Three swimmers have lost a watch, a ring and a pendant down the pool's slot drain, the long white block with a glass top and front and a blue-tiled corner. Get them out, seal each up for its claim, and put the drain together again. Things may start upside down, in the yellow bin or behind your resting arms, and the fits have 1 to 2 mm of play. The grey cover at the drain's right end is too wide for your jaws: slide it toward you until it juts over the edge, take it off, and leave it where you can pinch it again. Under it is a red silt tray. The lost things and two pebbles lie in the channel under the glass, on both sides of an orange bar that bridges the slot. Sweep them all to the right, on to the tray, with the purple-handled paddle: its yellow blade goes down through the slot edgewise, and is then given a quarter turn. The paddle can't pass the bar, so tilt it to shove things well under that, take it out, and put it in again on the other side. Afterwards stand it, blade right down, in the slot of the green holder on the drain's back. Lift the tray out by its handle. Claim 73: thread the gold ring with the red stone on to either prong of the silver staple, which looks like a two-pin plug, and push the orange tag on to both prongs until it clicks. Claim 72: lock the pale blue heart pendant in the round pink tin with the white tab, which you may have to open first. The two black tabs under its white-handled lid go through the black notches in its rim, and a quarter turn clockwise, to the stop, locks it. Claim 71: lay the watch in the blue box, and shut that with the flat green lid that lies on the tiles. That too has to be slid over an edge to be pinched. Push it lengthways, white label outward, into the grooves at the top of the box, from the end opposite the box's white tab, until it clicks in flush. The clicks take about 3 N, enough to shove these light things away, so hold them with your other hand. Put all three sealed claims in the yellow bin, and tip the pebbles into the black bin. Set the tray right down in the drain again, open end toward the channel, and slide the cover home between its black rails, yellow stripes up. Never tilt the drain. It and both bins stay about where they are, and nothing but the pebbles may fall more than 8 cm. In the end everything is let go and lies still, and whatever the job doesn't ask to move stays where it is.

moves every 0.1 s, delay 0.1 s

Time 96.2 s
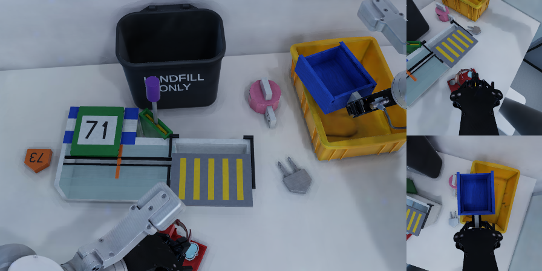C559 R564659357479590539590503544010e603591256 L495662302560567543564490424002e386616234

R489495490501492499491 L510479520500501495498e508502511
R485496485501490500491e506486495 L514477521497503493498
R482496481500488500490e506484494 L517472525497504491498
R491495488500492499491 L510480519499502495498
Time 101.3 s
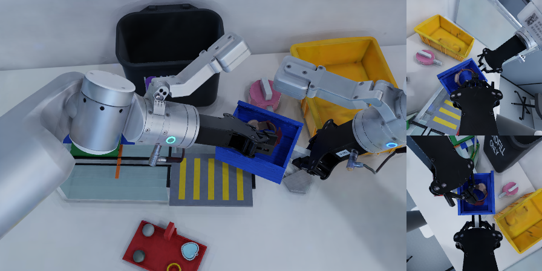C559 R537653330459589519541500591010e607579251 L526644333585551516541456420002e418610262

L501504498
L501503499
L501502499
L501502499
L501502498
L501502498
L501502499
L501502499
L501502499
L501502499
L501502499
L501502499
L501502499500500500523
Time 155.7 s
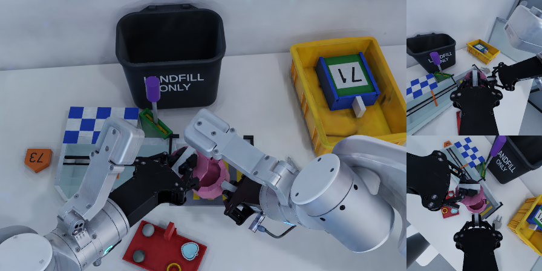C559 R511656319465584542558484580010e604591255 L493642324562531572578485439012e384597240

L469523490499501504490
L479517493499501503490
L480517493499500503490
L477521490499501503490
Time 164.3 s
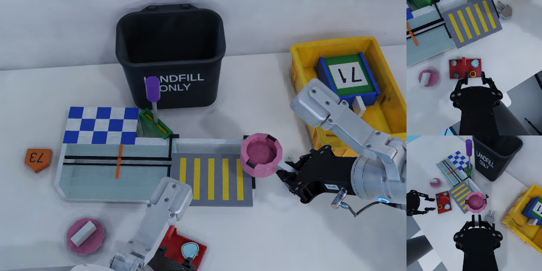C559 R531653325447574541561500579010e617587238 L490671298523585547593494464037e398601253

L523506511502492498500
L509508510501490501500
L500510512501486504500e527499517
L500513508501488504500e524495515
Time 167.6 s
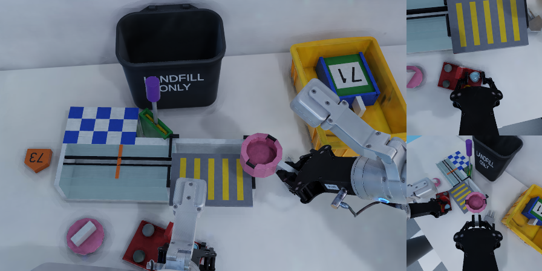C559 R531653325447574541561500579010e617587238 L494684305506584554599500489037e416600264

L492500503
L492500502
L491501502
L492501502
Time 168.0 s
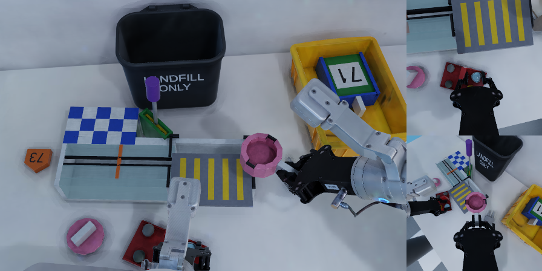C559 R531653325447574541561500579010e617587238 L492684306506584554599500489037e414599263

L493501502e498493500
L497500502e500493501
L498499502
hold
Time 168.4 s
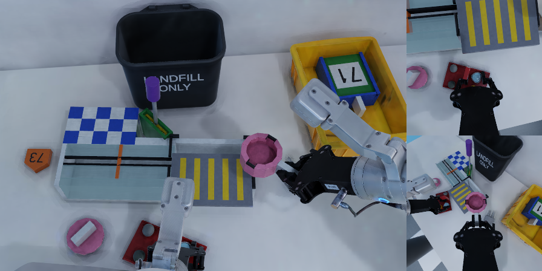C559 R531653325447574541561500579010e617587238 L490685306506584554599500489037e413598263

hold
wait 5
L500500501500500500463
L500500500500500500462
L500500500500500500473
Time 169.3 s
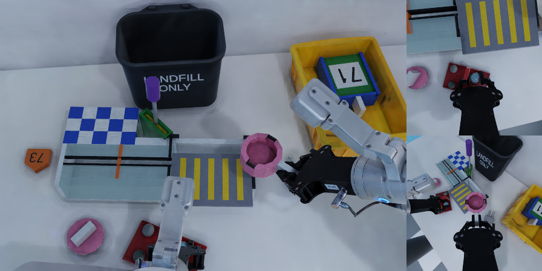C559 R531653325447574541561500579010e617587238 L490685306506584554599500489027e413598263

L500500500500500500473
L500500500500500500473
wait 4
R493497501501499501491 L502494496
R485495502501497500491 L505489493
R477492502501494500491 L509481492
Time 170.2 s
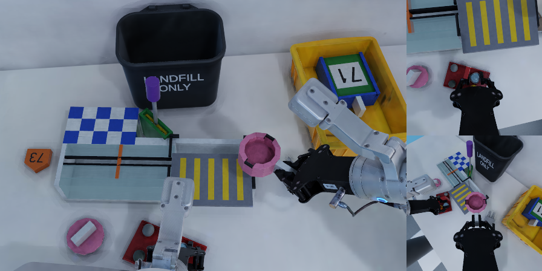C559 R529652326446574540560500580010e616587240 L491683305506584554599500489027e413597263

R472490503501493500491 L509478492
R471491499502492499491 L503470496501503500490
R471493493502491499491 L497464499501505499490
R483496494502494500491 L494475503
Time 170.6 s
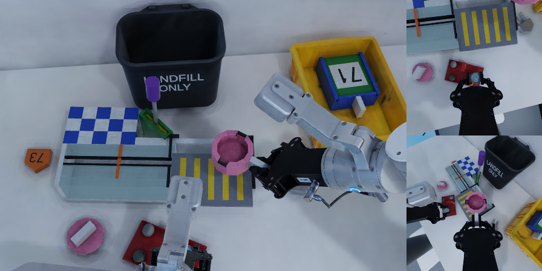C559 R517650325442574535550498587010e612586246 L492671303508584554599500485027e410592261

R489501490502495500491 L488478503501507499490
R490506484501494499491 L481476501500513499490
R490508483500494499491 L478474505501510499490
R489509484501495500491 L477474507502510499490
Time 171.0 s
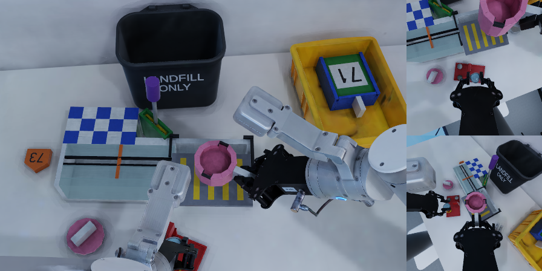C559 R513651320440573533543495590010e611587247 L486663303518584552595499470027e399585254

R488511483501496500491 L476473506503512498490
R489512484500496499491 L475475507503510498490
R486512486501496499491e497510504 L474478506503510498490e468501464
R483512487501497500491e495511506 L472477507504512497490e468504459
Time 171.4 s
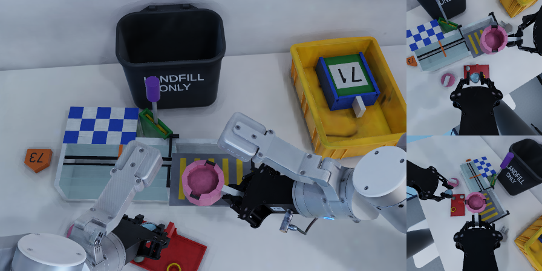C559 R509655316440573531539493592010e611588248 L479655305528581551589498454027e388582244

R484512487 L475481507504509497490
R481511490500497500491 L473483508506509496490
R476513490501497500491 L472482509508512494490
R471514491501497500491 L469489509510511493490
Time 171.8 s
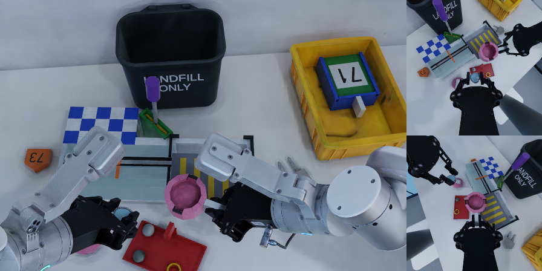C559 R501659313439573530537492593010e607591251 L470647308543574551579497438027e378584229

R470514491 L472496508511510492490
R470512493500497500491 L480506503511508491490
R470511495 L484512502512506491490
R470509497 L491519498512505490490
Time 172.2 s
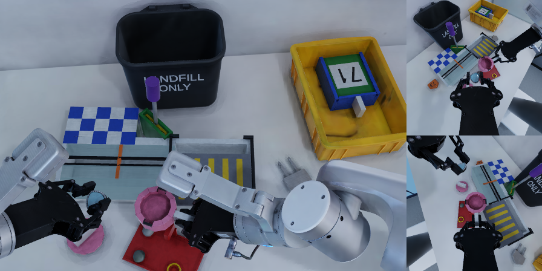C559 R490664310438573529534492594010e601595258 L463646311559557557569501427027e372589216

R470509497500498500491 L494523498511503490490
R481506498e486512508 L496519497506501494490
R484505499e489512506 L497518497504500496490
R484505499 L499515499505501496490
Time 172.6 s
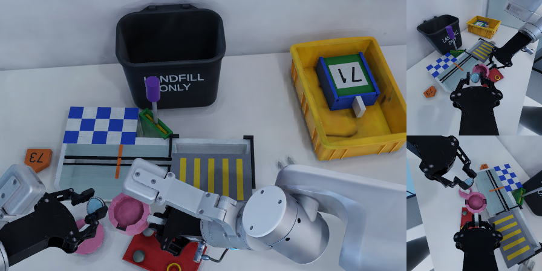C559 R481667310438573528533492594010e594598262 L462651311567542561566503425027e371592213

R483505498 L499519498504501497490
R487503499501499500491 L500514499503501497490
R490502500 L499512499
R492502500 L499511500
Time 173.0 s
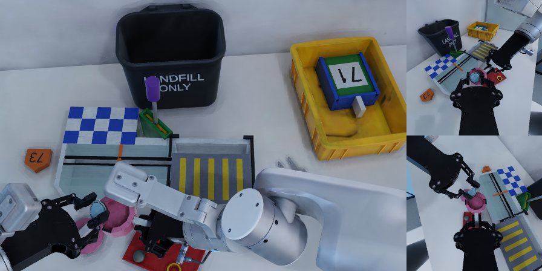C559 R475668310437573528532491594010e590601264 L461656311569536562566504425027e372594215

R493503500 L501510500
R493503500 L501509500
R492502500 L500509500
R492502500 L500509500
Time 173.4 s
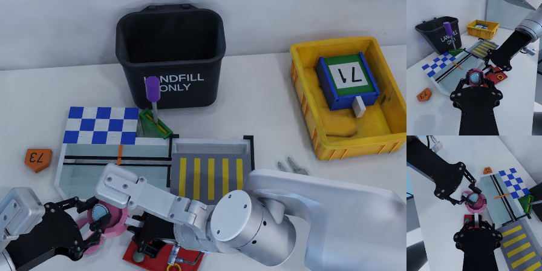C559 R472669310437573528532491594010e588601266 L462660312569536562565504424027e372595216

R495501500 L500507500
L500503499
L499501500e500504497
hold
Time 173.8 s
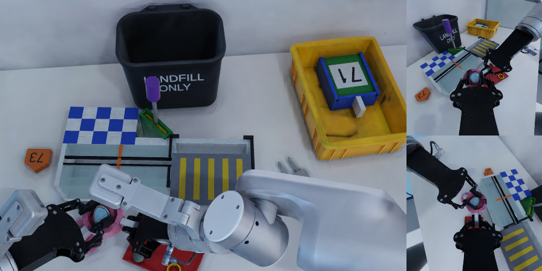C559 R471669310437573528532491594010e587602266 L462660312570536562565504424027e373596217

L498501499
L498502499
hold
hold
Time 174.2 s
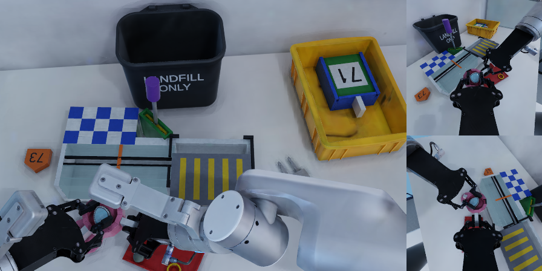C559 R471669310437573528532491594010e587602266 L462661311569536562565504424028e372596216

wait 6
L500499501501500500514
L500500501501500500514
L500500500500500500512
hold
hold
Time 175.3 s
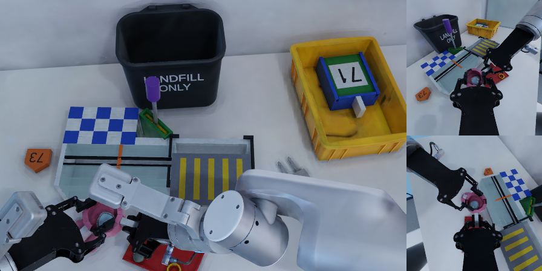C559 R471669310437573528532491594010e586602266 L461661311569536562566504425040e372596216

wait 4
L500494500
L500489499
L498484499
L497482498499501501500
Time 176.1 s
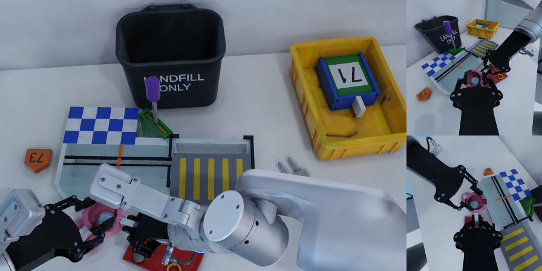C559 R471669310437573528532491594010e586602266 L461658311569537562565504424040e372595214

L493492497497501502500
L489502496497501503500
R512493503500502498491 L487514494497500502500
R525486506501505497491 L485519495498498502500
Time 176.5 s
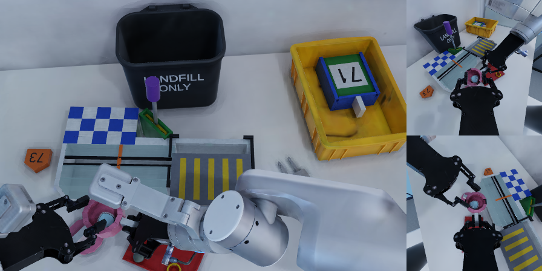C559 R473669310439574528532491594010e588601265 L458657309569541559564503423040e371594211

R531479511502507498491 L486521495498497501500
R532479510501508498491 L486518496498496500500
R527482509501506498491 L488515496499496500500
R526483510501507497491 L489515497499496500500
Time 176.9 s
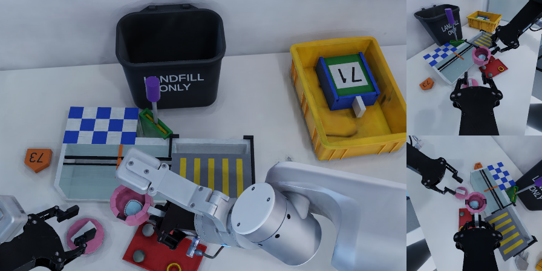C559 R485662313444576534541489590010e595598262 L453663308566542562567502426040e371595210

R528484511501509496491 L490516497499496499500
R525484511502508497491 L490515497499497499500
R521489510501508496491e507500495 L492516498499496500500
R518493509500508495491 L493515500499496500500
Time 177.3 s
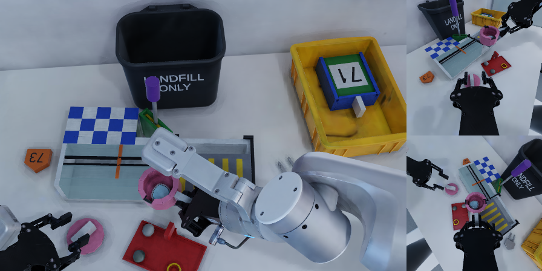C559 R496658317454579542552486584010e599596259 L450668307564542565571501430040e371596209

R514496506500507496491 L496514499499497499500
R509498503500505497491 L497510500
R507498500500503497491 L499509500
R506498498499503497491 L500507501
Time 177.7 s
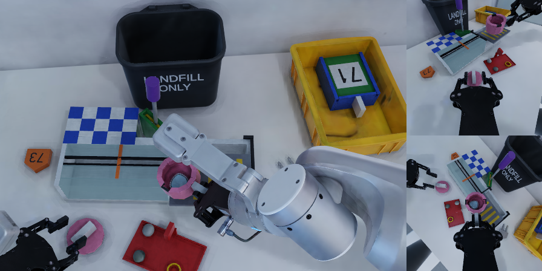C559 R501657319462581544558483580010e599595259 L449671308562542566573500431040e371597210

R506497498499503498491e500488501 L501507500499499500500
R506496499500502498491e501486501 L501507500
R509496501501502497491 L501507500
R508496500501503497491 L500507501500499500500
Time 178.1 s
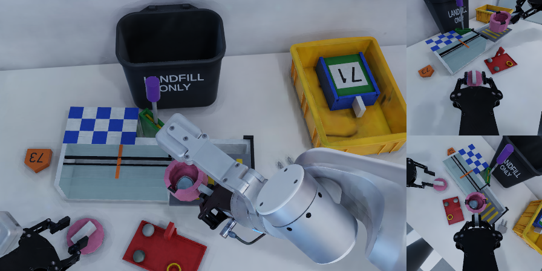C559 R504656318467583545561482577010e599593259 L449673308562542567574500432040e371597212

R505498499 L500505501
R501498499e500491501 L501504499
Re500492501 L500503499
R501498501 L500503499
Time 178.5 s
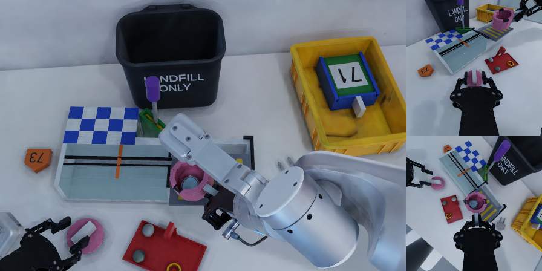C559 R505656318469583546562481577010e599591259 L449674308561542567574500433040e372597212

L500502499
L500502500
L500502500
L500502500
L500502500
L500502500
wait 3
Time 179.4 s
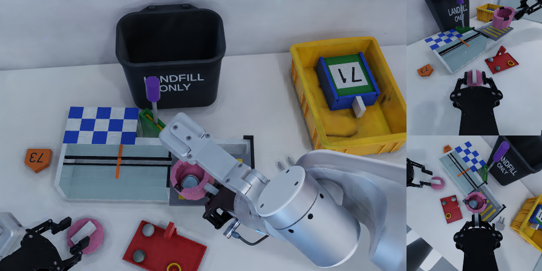C559 R505656318469583546561481577010e599590259 L449675308561542567574500433039e372598214

hold
L503506503500499500492
L504510506500499500492
L506511505500500500494
L503508504
L503507502
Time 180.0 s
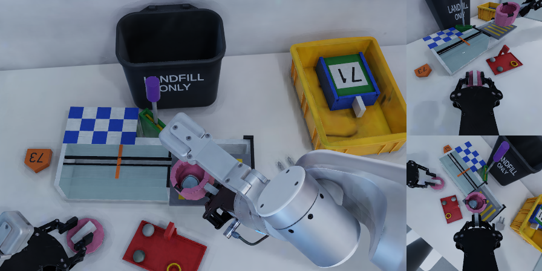C559 R505656318469583546561481577010e599590259 L451678310560542568575500433033e373600217

L502507503
L503507503
L503507503
L503507502
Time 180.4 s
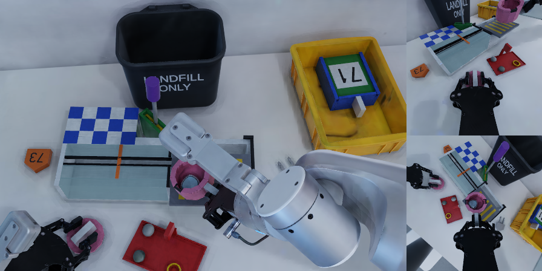C559 R505656318469583546561481577010e599590259 L452681311560542568575500433033e374601219

L501505501
L500502500
hold
hold
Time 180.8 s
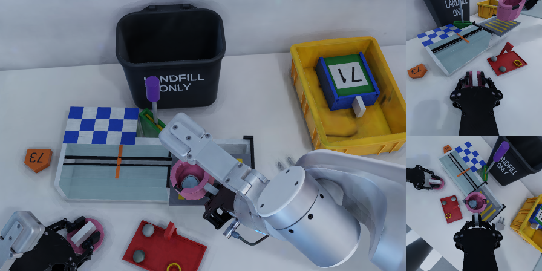C559 R505656318469583546561481577010e599590259 L452682312561542568575500433032e374601220

hold
L500501500500499500467
L500501500500500500467
L501500499500500500478
L501500499500500500488
